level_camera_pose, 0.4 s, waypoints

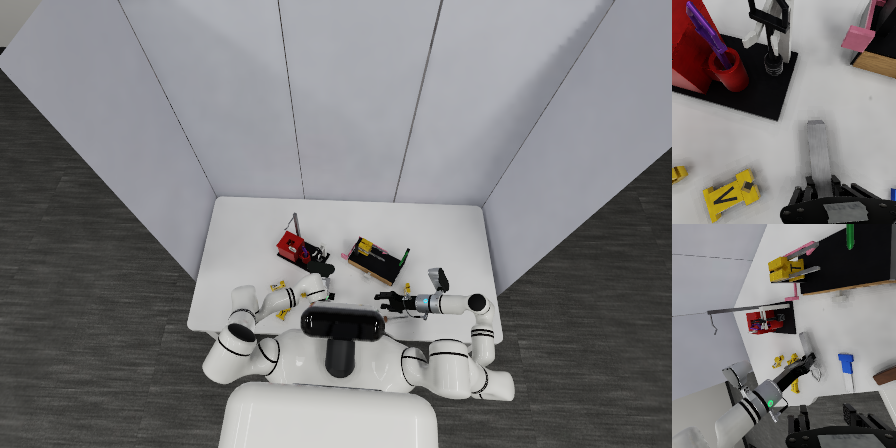R 155 1251 392, -79 57 21, 48 80 -37, 46. L -46 1431 473, 5 96 27, 99 0 -17, 22. Camera 1458, 0 88 48, 100 0 0
R539813348421557521548580463046 L489858368505596527599500483022

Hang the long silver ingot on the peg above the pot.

R539813348420557521548580463046 L486843371529596501594471519010
